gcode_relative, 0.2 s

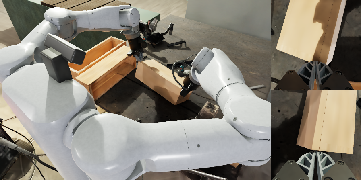R 516 -121 115, 25 33 -91, 96 2 27, 0. L 559 185 117, 11 -26 -96, -99 -12 -8, 0. Camera -103 -355 706, 55 48 -68, 66 -76 0

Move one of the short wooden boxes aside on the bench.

T1 G91 G1 X0.0 Y-5.6 Z-0.3
T2 G91 G1 X1.4 Y6.8 Z0.4
